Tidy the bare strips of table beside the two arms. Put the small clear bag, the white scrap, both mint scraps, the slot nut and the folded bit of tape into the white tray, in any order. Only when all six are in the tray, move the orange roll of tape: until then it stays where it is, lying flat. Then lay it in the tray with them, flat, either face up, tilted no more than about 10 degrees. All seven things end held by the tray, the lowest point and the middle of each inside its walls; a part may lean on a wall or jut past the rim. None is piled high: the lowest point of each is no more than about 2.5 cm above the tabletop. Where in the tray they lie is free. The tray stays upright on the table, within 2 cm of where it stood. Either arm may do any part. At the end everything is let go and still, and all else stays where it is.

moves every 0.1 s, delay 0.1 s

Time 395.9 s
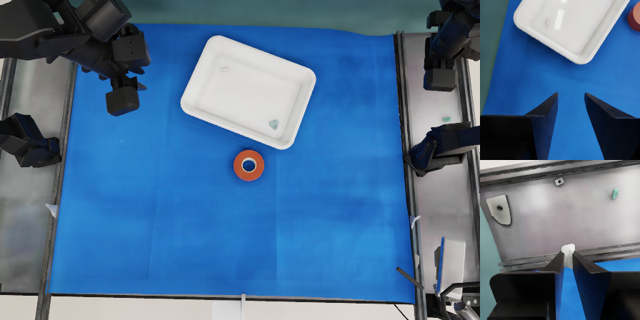C578 R615681349525597496494498400009 L449665328537593504517497402034

R441494486502463502500
R441494486501460502500
R445496487500460501500
R448497488501460501500
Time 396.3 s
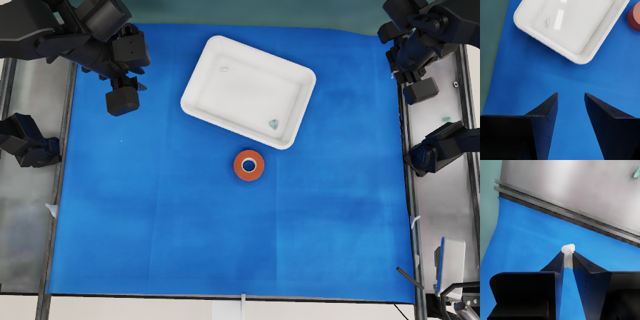C578 R591678343521597510546499411009 L449665328537593504517497402034

R450498488500460501500
R451499488500460500500
R451499488500460499500
R451500488500460499500
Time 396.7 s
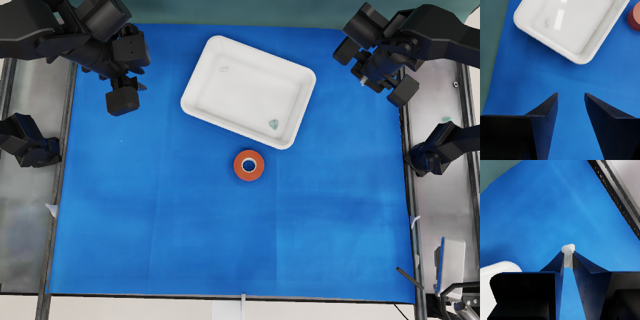C578 R570678338512597520586500449009 L449665328537593504517497402034

R451500488500459499500
R449500487501459499500
R448500487501460499500
R444500487502460499500
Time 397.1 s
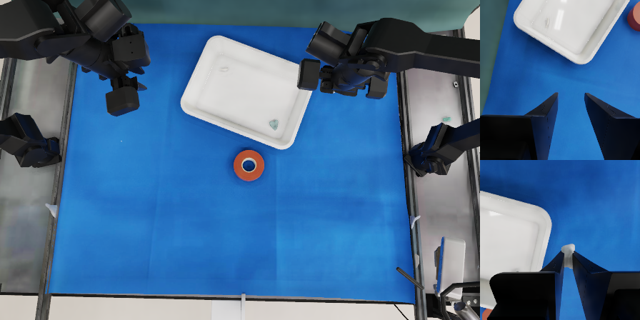C578 R549678332500597524600499504009 L449665328537593504517497402034

R442501486502460498500
R438505485502462498500
R435509484502464499500
R443518486502475500500
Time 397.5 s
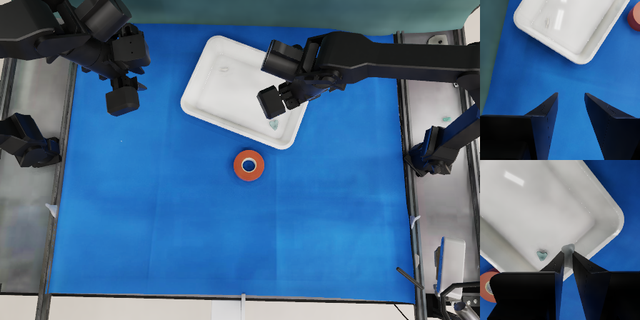C578 R525681324490597523584496554009 L449665328537593504517497402034

R453524488501486500500
R472529493500495500500
R487531497
R496525499
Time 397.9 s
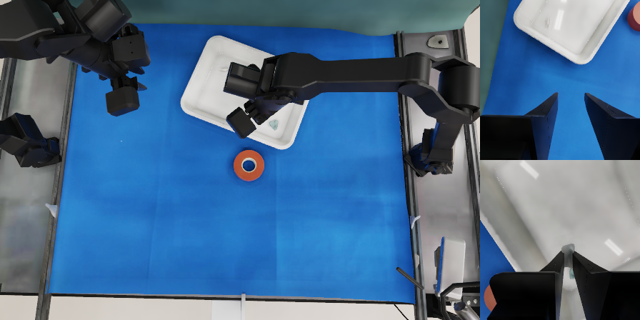C578 R512692321487597522576496565009 L449665328537593504517497402034

R499518500
R500508500500501500529
R500504499500500500529
R501501500500500500516
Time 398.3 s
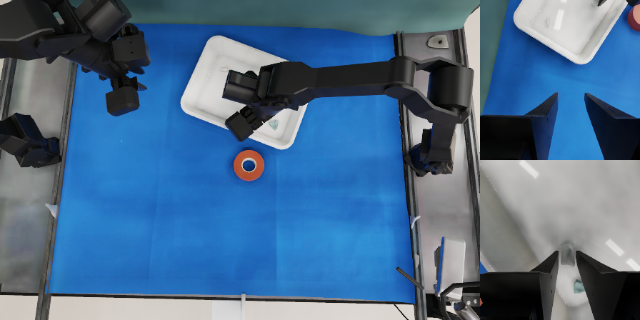C578 R512697321487597522576496565042 L449665328537593504517497402034

hold
hold
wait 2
R500493500
R500485499
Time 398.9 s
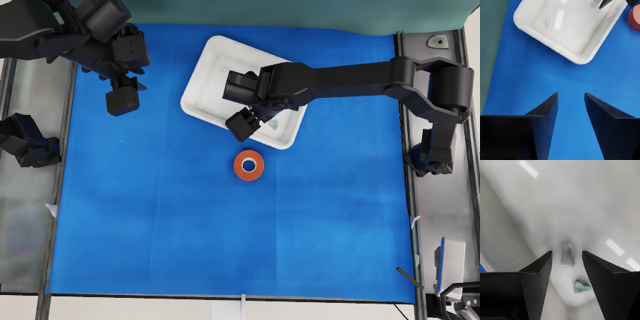C578 R512696321487597522576496565039 L449665328537593504517497402034

R508471501500501500500
R518461503499503500500
R540466507499507499500
R557475510498510499500
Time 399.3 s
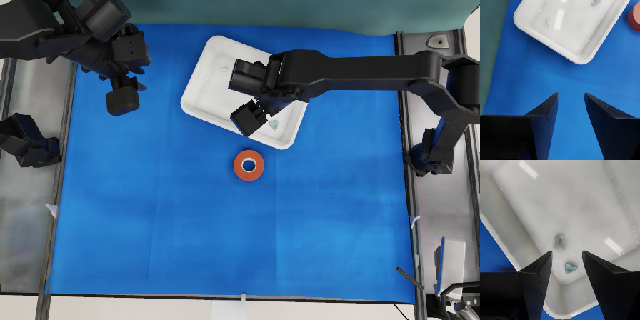C578 R519683322488597521579496562039 L449665328537593504517497402034

R567488510497513498500
R569494511497514499500
R570499510496516498500
R570500511496517498500
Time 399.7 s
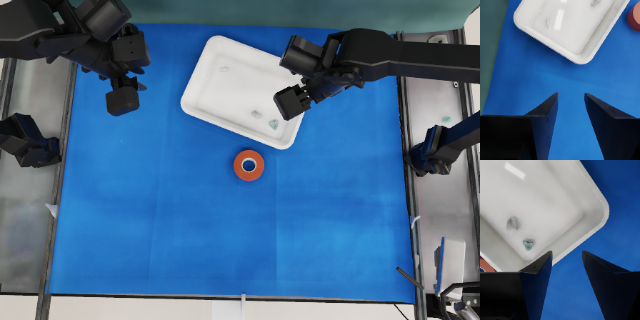C578 R547679327494598519589497545039 L449665328537593504517497402034

R570500510496518498500
R570500510497519498500
R570500510496519498500
R570500509496519498500
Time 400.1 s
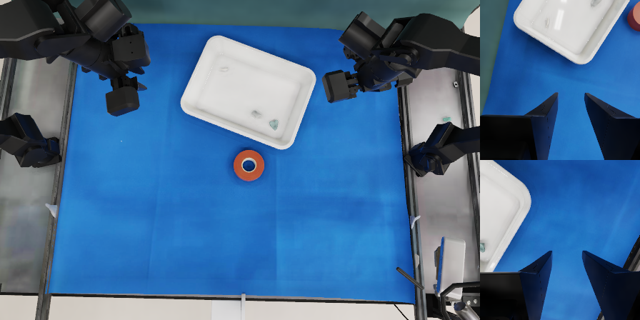C578 R575678332501599515598496520039 L449665328537593504517497402034

R569500505496518499500
R570500502496518499500
R569500496496517500500
R569500490496516500500
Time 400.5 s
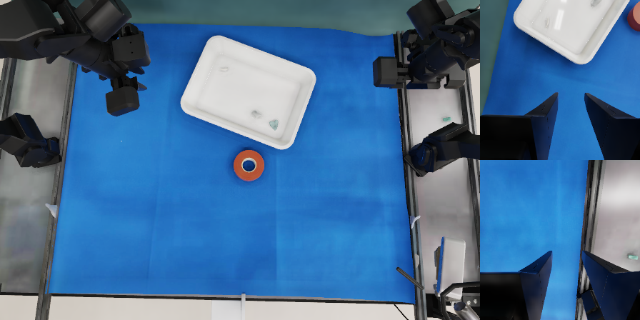C578 R603678334505599509600496494039 L449665328537593504517497402034

R567501482497514500500
R565501477497512500500
R556507477498509501500
R548513479499506501500
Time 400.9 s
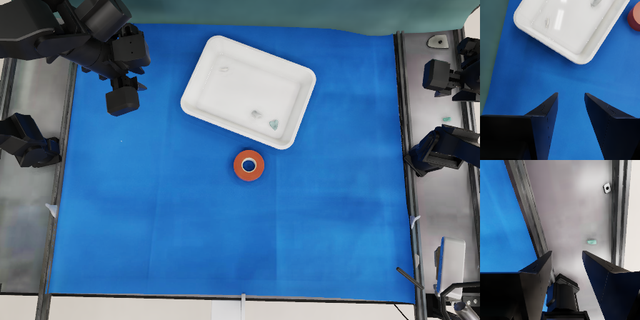C578 R629679326505600504597496478039 L449665328537593504517497402034

R531522486
R518527492
R506522497
R502516499
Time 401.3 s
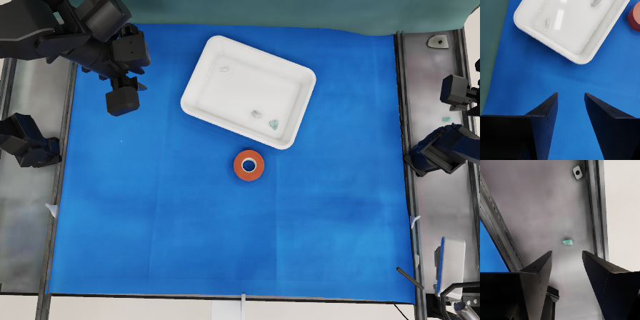C578 R638688322504600505597497475039 L449665328537593504517497402034

R500508500
R500503499
hold
hold
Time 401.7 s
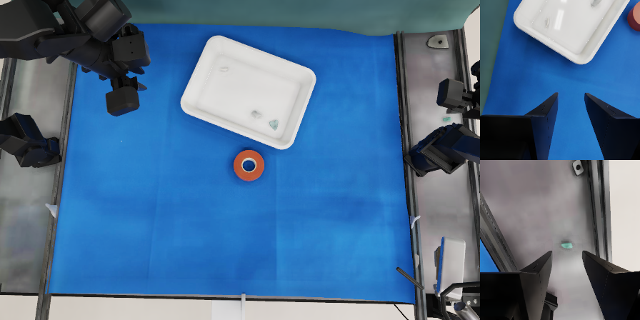C578 R637690322504600504597497475039 L449665328537593504517497402034

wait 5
R500507499500499500500
R502513498500498500500
R502519498500497500500
R501521499
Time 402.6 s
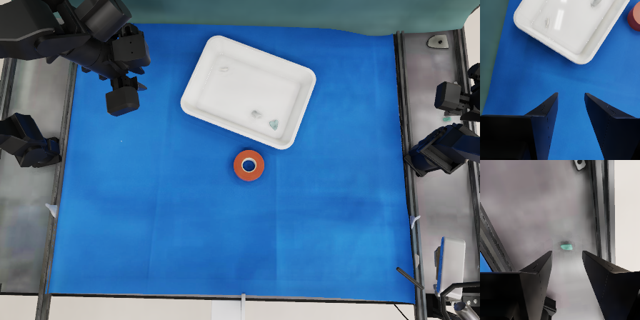C578 R638694321504600504597497477039 L449665328537593504517497402034

R500516500
R500510500
R500505501
R499505500
